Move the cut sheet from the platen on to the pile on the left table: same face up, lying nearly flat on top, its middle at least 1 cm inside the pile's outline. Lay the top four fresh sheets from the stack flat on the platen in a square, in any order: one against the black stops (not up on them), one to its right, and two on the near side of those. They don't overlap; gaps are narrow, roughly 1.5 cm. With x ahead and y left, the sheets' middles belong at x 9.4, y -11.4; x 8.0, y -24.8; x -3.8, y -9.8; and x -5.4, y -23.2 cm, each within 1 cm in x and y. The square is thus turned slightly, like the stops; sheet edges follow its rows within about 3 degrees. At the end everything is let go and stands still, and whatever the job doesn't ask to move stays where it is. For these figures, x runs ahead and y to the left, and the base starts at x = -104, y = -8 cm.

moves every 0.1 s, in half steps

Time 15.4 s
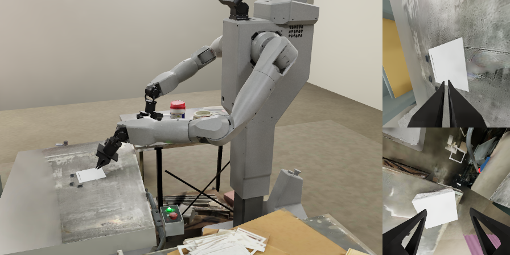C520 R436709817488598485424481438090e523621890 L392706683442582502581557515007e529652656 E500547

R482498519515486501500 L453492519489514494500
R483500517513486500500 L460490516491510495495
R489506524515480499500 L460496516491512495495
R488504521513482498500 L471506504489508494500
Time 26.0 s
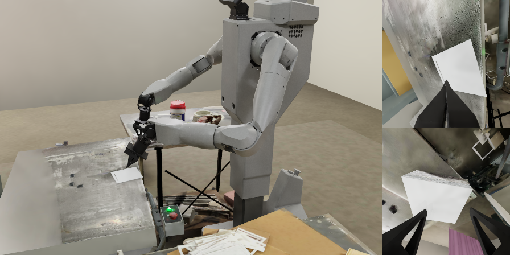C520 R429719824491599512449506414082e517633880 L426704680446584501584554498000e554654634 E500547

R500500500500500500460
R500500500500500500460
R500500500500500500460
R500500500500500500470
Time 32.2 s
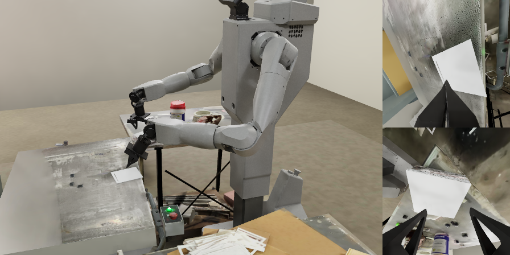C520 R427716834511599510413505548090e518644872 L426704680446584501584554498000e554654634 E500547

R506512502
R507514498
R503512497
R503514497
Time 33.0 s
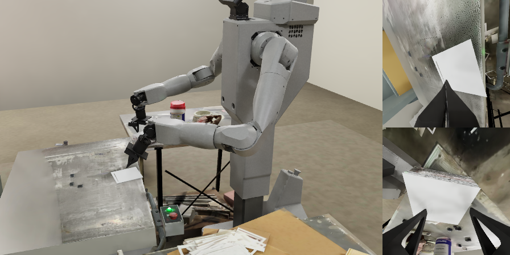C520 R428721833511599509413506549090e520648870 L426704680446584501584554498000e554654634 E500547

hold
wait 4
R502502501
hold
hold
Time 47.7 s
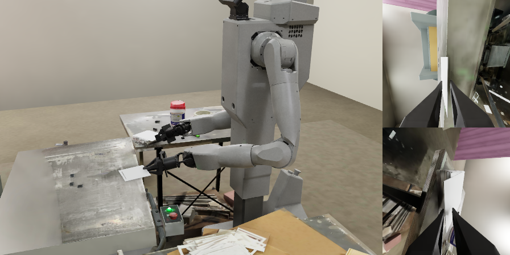C520 R449721820430547554463412528017e594678798 L444712691404525490524597510017e595677657 E500547

R491450507 L491470495500498500495
R488446509 L489460496499500504495
R488452509 L492474493
R486456510e491504495 L495484492
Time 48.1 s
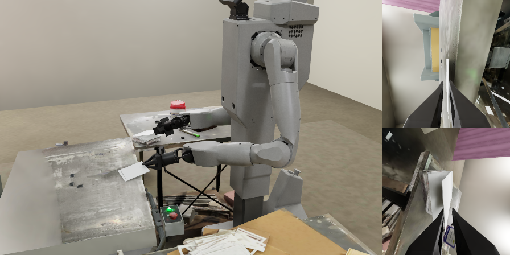C520 R447711822429546554463411528017e593678801 L442707692403524490523597510013e594676656 E500547

R491470507502500501495e493502483 L496490494500498500495
R495484502499502502495 L496490494500498500495
R497494497498500499494 L495488496499500502491
R497496497 L493488495499500502495
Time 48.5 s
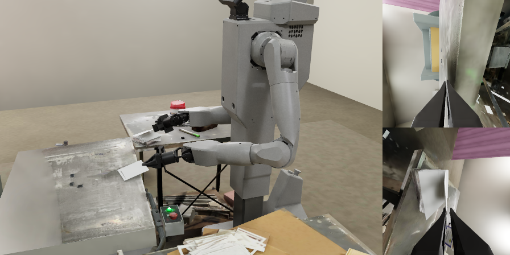C520 R446708823430546554463411528008e593678800 L442706692404525490523597510002e594676655 E500547

R494492500500500500491 L494462494
R494492498499500502494e497502486 L496436494
R492472487e495502483 L506424477
R491452473 L517432459499496504498e523486472
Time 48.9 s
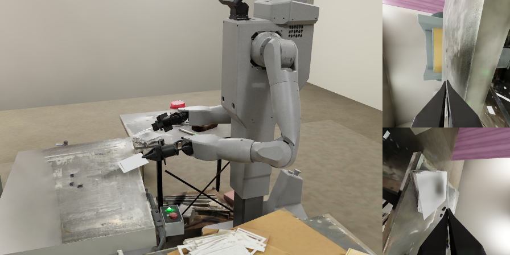C520 R445705822430546554463411527000e592679799 L443695690403524490523597511002e595675652 E500547

R484450456 L529466442500490500498e538492484
R477460439 L537494443501486498498
R483478453 L531514473501492496498
R483484453e480504455 L532512465501492496498
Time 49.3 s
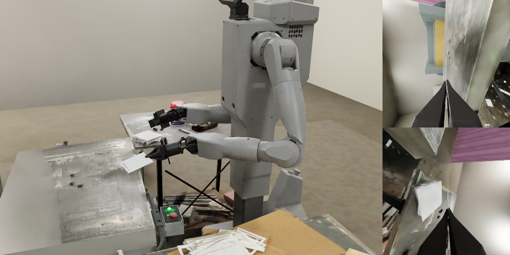C520 R441697812429545554464411527000e588680795 L448693681404525484523597513002e601673649 E500547

R480486444e477504447 L534500446503490499498
R483492452 L526496452500490500498e536496500
R481492446497496501500 L530500453500492500498e538498505
R482494445500492500500 L540506453503490499498
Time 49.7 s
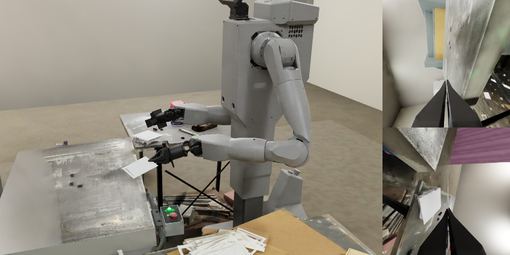C520 R438694802427545552464410527000e585680788 L454692669406525476522597514002e608672648 E500547

R488500462501494498500 L531506473503494499498
R486500457500488500500 L529504466501494498498
R481498446501480503500 L535500445501490498498
R488502464500484500500 L526494452500490500498e531496507
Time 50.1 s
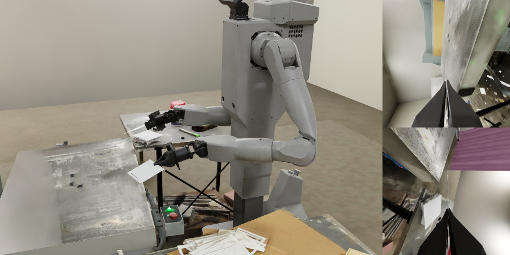C520 R436694792423544546462410523000e584681788 L460692661408526472522596517002e614670648 E500547

R485504459500486500500 L531500456500492500498e536498511
R480502444499484502500 L539506457503490499498
R482502455500486500500 L530508475503494499498
R482500449500486500500e480506514 L527502465501494498498
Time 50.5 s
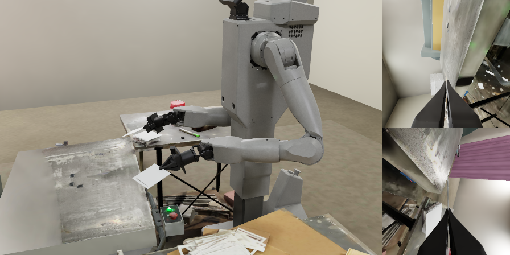C520 R433694782418544537460410519000e582681789 L466694654410528468523595520002e621669649 E500547

R479500441502484501500e475506516 L534498448501490498498
R481502459502488501500 L525494454500492500498e528496510
R481500453499486502500 L530500458500492500498e531498515
R478502437499482502500 L536508458503490499498
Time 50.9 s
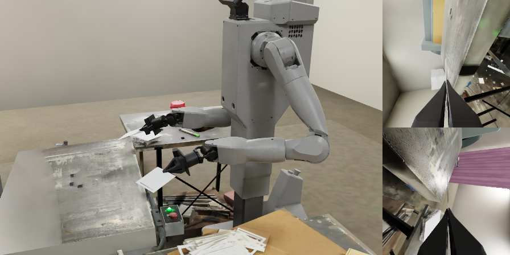C520 R429694775415543531460410515000e579682791 L470692643412527461521596520002e625667648 E500547

R482502449500488500500 L529508472503494499498
R482500451500488500500 L529502461502492501498
R477500441499484502500e467506514 L535498451502490501498
R481500453500488500500e470506517 L526494456500492500498
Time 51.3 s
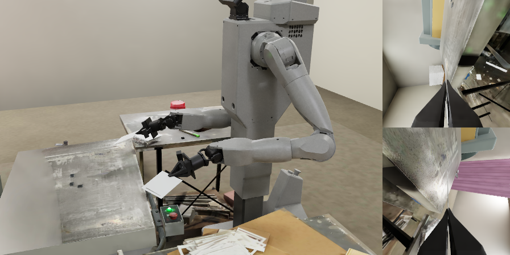C520 R426695763412543522459410511000e574683791 L476693636415529457520595524002e631666649 E500547

R481500453502486501500 L529502461501494498498e526494511
R477500447501484503500 L534502453503492499498e528496516
R482500455501488503500 L529502461503492499498
R482500449500486500500 L530506468503492499498
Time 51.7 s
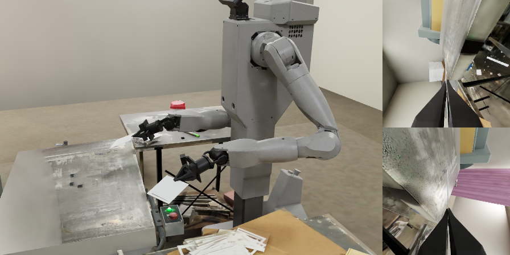C520 R422695752410541512459409506000e569684792 L483693626418530452520595525002e636664650 E500547

R477500439500484500500e461504507 L535502457503490499498
R481500453500488500500e464504512 L528500459500492500498
R478496454501488503500 L526502463500494500498
R475500444499484502500 L534504453503490499498
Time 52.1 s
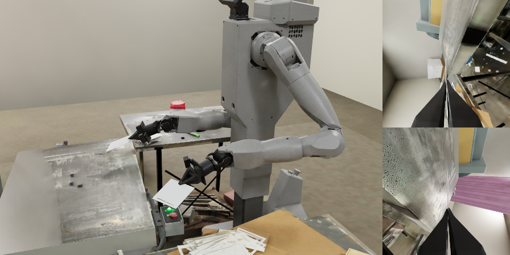C520 R419694741409541503459409502000e563684792 L489693618421532448519594528002e640663651 E500547

R483504453500486500500 L530500458501492498498e517496512
R480496448499486502500e462500505 L528500459501492498498e517498512
R477498439501484503500e453500506 L534504453503490499498
R478496456502488501500 L527504467503492499498
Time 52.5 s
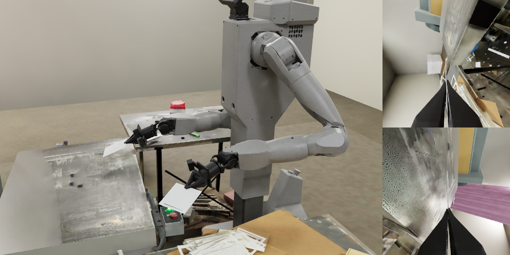C520 R416695731409540494460409498000e557684793 L494692609424532444518594529002e643661652 E500547

R479496458501484503500 L530504464501492498498
R480500444499478502500 L537504452503492499498
R484502462500484500500 L528502457500492500498
R481500457500490500500e461498501 L529506461501492498498
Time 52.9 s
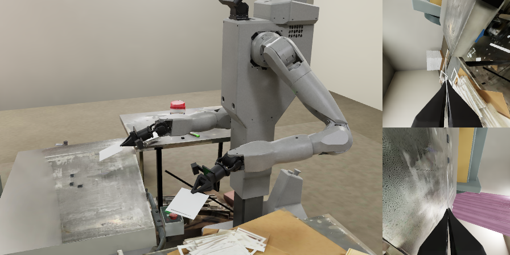C520 R412695721410540483461408493000e550684792 L501693600428533439517594531002e646659652 E500547

R481502442502488501500e453496494 L533506457503492499498
R473500428501492503500 L530500458500492500498
R470498430 L517502476500494500498
R482500449 L506506494
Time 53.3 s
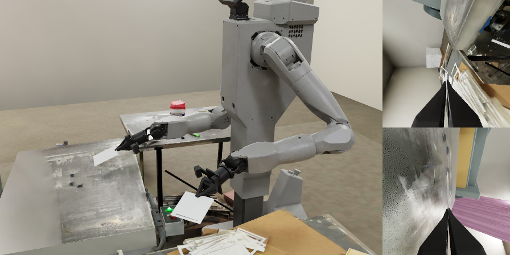C520 R408696712410539480462408490000e543683789 L505692594430533437516594532002e648658652 E500547

R485496441e463490472 L503502497
R478502437e454488469
R480504450
R477498464
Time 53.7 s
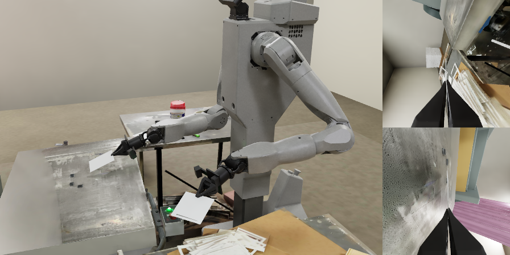C520 R405697699410539479462408490000e536681782 L505693594430534437516593532002e648658652 E500547

R483500460
R487504453e466488477
R492498459e467490486
R489494471
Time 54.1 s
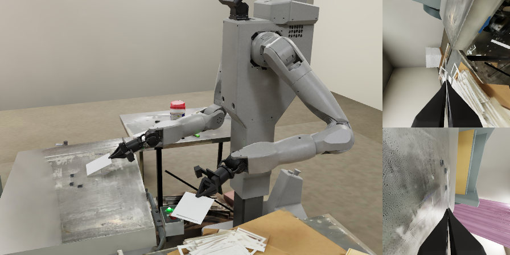C520 R405697690411539478462408491000e531679778 L505693594430534437516593532002e648659652 E500547

R486498484
R490504486
R493502485
R494500481e481494495
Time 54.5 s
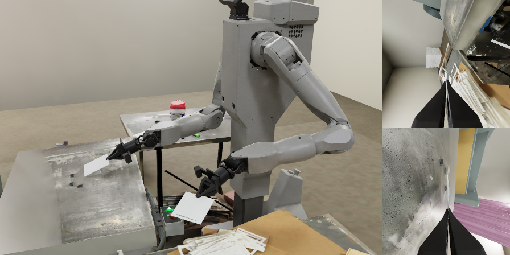C520 R402698689410539479462408491000e529678776 L505693594430534437516593532002e648659653 E500547

R494498481e478492496
R492496482
R494498494
R496502499
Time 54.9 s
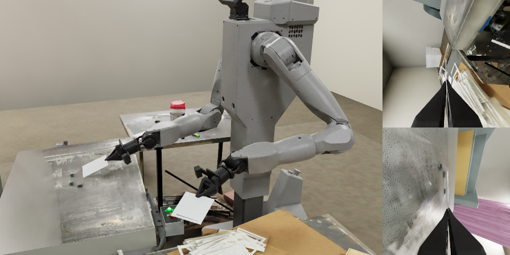C520 R401698685410539479463408490000e526677774 L505693594430534437516593532002e648658653 E500547

hold
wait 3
R484512496501502498500 L513506481501496498498
R470524494501504496500 L527510461501494498498
R465528492503506497500 L536516447503492499498
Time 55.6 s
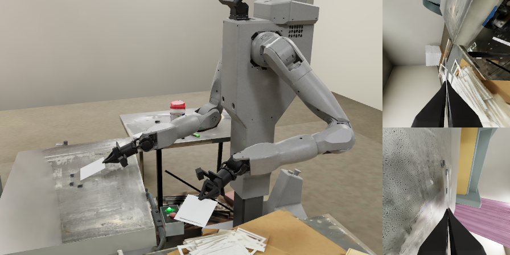C520 R397702687410540482461409490000e524676772 L508693588433534434515593533002e648658653 E500547

R469522485 L538520448503490499498
R480516484e474486484 L537520452503490497498
R489514490501500498500e479490494 L535518451503490499498
R493510495 L536516447501490498498
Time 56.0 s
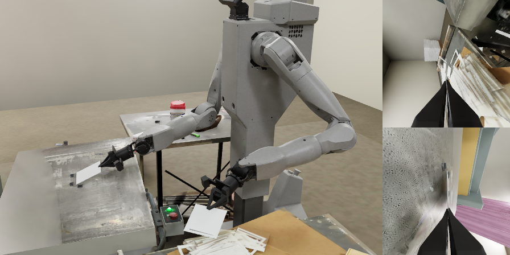C520 R394705683410541482460409490000e520673769 L516697577438536430513593536002e650658653 E500547

R496514501 L536518447501490498498
R499510502501500498514 L535518449503490499498
R500500500501500498509 L536516447503490499498
R503500499502500490509 L535516449501490498498
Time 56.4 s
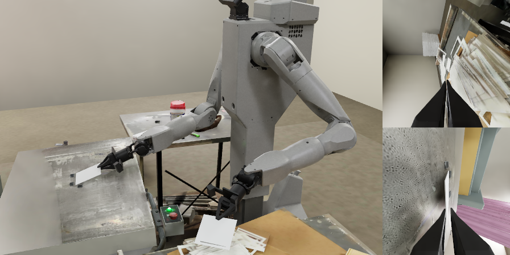C520 R394707684411543483458410490010e519673768 L523700566444537426511592538002e650658653 E500547

R505506498504500484500 L535516449501492498498
R506508500506500477506e471490511 L532514452503492499498
R505510504506500470505e462488512 L530512453503492499498
R500508506508500473500 L513506475
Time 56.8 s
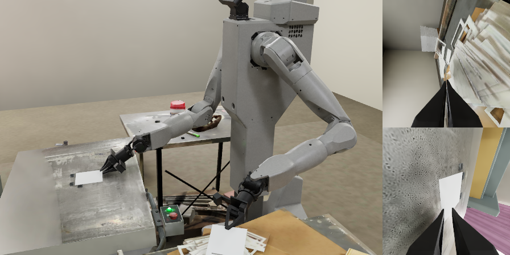C520 R396711684422560485441420486016e515671769 L531703556449539423510591539002e649658653 E500547

R498508506506500477500 L502502494
R505506504504500484500 L496498501
R512504502503500492500 L493498502
R519500505 L495498502
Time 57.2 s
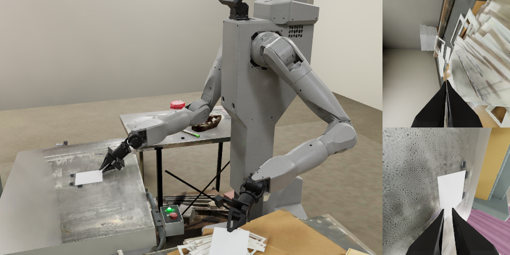C520 R396711684427567487434426485016e512669769 L532704555450539423511591539002e649658653 E500547

R525498507 L495498502
R519480507501500498500 L496498501
R505466508501500496500 L496498501
R479476505501498492492
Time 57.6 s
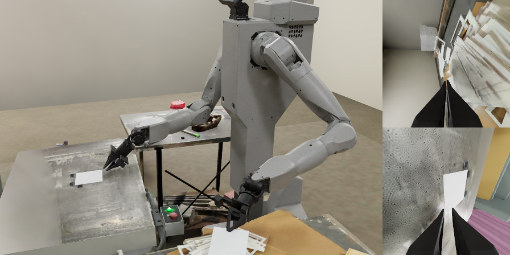C520 R400708685431571487431429484014e512670772 L531704555450539423510591539002e649658653 E500547

R463494504500496489492
R458498498499496491500
R472502501501500492500
R484506498500498494495
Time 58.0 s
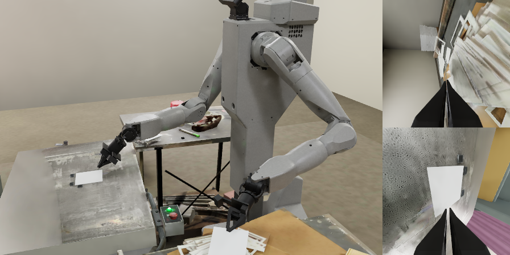C520 R392707687434574487428433484003e506667770 L531704556450539423510591540002e649658653 E500547

R487506495500498494495
R489508496
R488504493499498496500
R488502493
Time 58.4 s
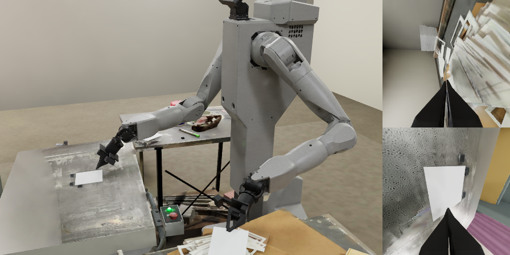C520 R390709687437576486426435483000e504665768 L531704556450539423510591540002e649658653 E500547

R487502495499498496500
R491502497e478486501
R495500496e484490503
R496498499
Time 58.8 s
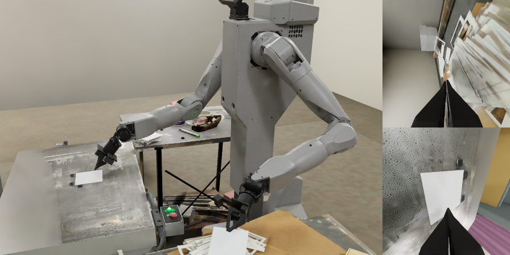C520 R389709684439577484425437482000e501663768 L531704556450539423510591540002e649658653 E500547

hold
R501504504
hold
hold
R497514497500500506500 L500512500
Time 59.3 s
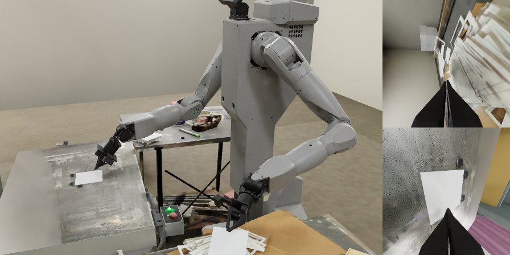C520 R388709685437577485425436483000e501663767 L531704556449539423510591540002e649658653 E500547

R493524489498500512500 L502526501
R498530487498500512500 L500524500
R505532485498498510500 L505524498
R511532483 L503508499500498500514
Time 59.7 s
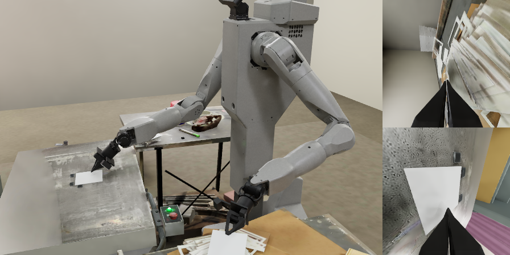C520 R384712685430570485432429484000e503663766 L531708556449540424511591540002e648659653 E500547

R509534486 L501496498500498500507
R509520480e492492493 L504502501507500498508
R512510472e488490491 L504512506517500495500
R509510474 L505516508521500495506
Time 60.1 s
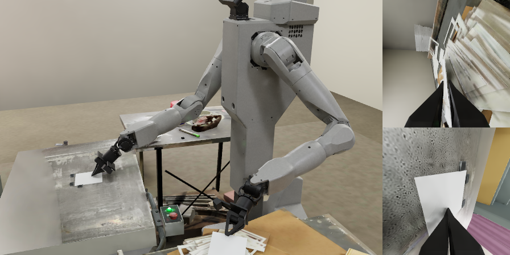C520 R386715682430569484433428484000e502662765 L530710557450545426512588546011e648659653 E500547

R502506477 L505518508521500495505
R494504481 L507518505519498494500
R489504483 L508520507520498492500
R495478490 L507516509515500495500
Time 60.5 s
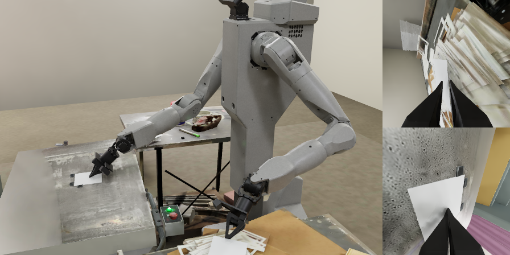C520 R384715679430570484432429483000e500660761 L531715560452559435515578560015e648657651 E500547

R503452499 L508510507510500497500
R508456520499504496514e487508542 L514504514
R508474543498508493507e490514552 L518500521
R509494569500510487507 L518482521
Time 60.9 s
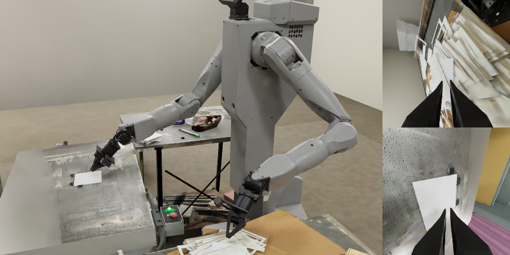C520 R387707681434573485428432486008e498661767 L532714563452561437516577562015e650656651 E500547

R513502581500512487500 L515464518
R518506579502512488507 L512446521
R522504569502510488506 L511440529
R516502544501506492500 L508462524
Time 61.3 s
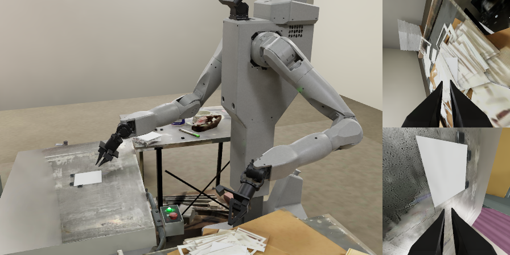C520 R390709695440579491421439491013e499664777 L534704567452561437516577562015e655653652 E500547

R515498548499508491506e522518521 L509474529501500498516
R520498562500510487506e527522525 L511476536501500498516
R520504539499506491500 L509484527501500498509
R524506539501506492506 L509480535500500500519e513504528
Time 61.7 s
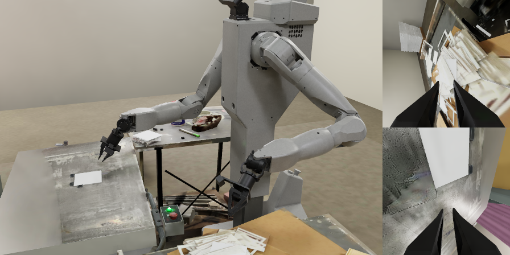C520 R392707706446584494416445497020e502667782 L534698574452561437517577562034e658651653 E500547

R524500558500510489506 L511474546501498498519e516506538
R515500546500506494500e524516515 L510480538500498500510
R507502558503508492506e526516511 L507484545502500501519
R524504558500508487506 L513476547501498498518
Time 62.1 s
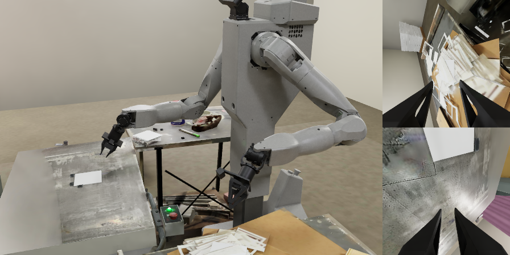C520 R394707719450587499413451503028e505670787 L535693582452561437516576562060e661652659 E500547

R528506529500504489500 L512480536499498497510e508512541
R519500543499506491506 L507478541500500500518e505520551
R521498561500510487506e528516510 L511478546502498501517
R511496553500508494500e531516496 L506482536502500501509
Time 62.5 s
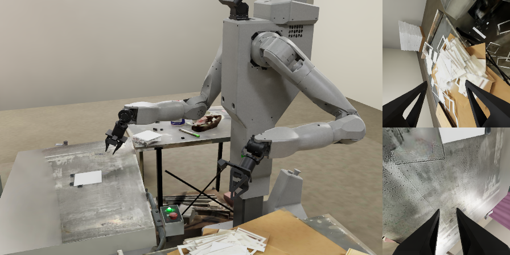C520 R398706726458591500410458507034e507672790 L537689589453562437516576563080e663653666 E500547

R518506543501506492506 L506482525498500499510e501514539
R537508539499506485506 L510486520498498499509e493524549
R522502538499506491500e525512501 L507492517501496503505
R511498551500506494506e526512499 L500500513
